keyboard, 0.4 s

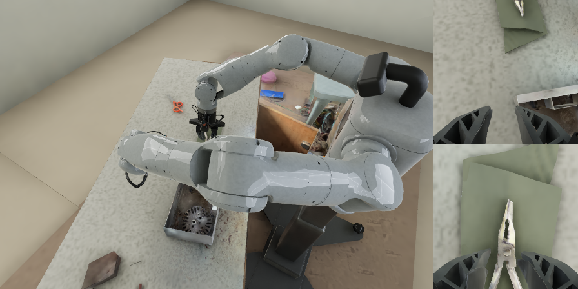R -40 814 699, -2 99 -15, -99 0 15, 32. L -158 713 470, 15 90 40, 94 0 -35, 23. Camera 853, 0 78 63, 100 0 0

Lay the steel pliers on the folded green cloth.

R> d9 r69 w27 z38
